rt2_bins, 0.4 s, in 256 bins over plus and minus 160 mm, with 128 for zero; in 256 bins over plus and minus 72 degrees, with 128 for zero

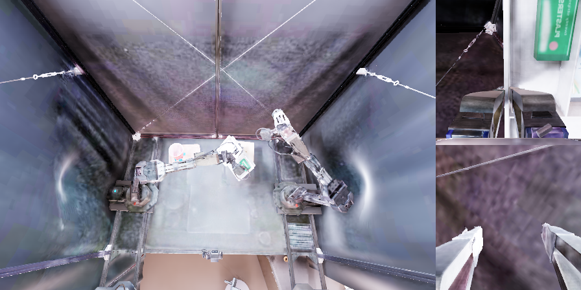R 345 -312 445, 86 4 -51, 43 48 76, 46. L 216 -139 280, 45 -65 -61, -33 51 -79, 2. Camera -202 0 1256, 42 -1 -91, 1 -100 1

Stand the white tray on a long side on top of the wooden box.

0 128 128 128 128 128 128 69 169 107 122 108 114 152 255
